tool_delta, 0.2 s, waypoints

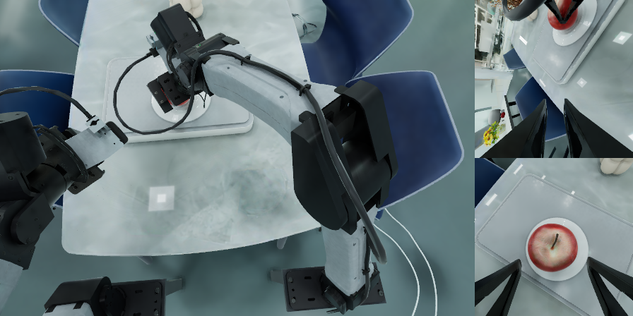R -119 494 391, -36 82 45, 78 0 63, 97. L -267 441 216, -9 66 75, 56 65 -51, 28. Camera 611, 3 92 39, 100 -4 0

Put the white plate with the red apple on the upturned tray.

R517499430500504500501 L500500500500500500501
